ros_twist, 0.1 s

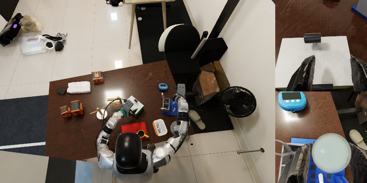R 422 -330 156, 67 -10 -73, -16 -99 -1, 45. L 363 -4 113, 56 -68 -48, -78 -62 -5, 49. Camera -32 -31 1135, 46 0 -89, -3 -100 -1

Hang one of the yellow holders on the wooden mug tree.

right_twist: {linear: {x: 0.000, y: 0.000, z: 0.000}, angular: {x: 0.00, y: 0.00, z: 0.00}}
right_gripper: {position: 0.030}
left_twist: {linear: {x: -0.114, y: -0.004, z: -0.006}, angular: {x: 0.18, y: 0.07, z: -0.39}}
left_gripper: {position: 0.050}
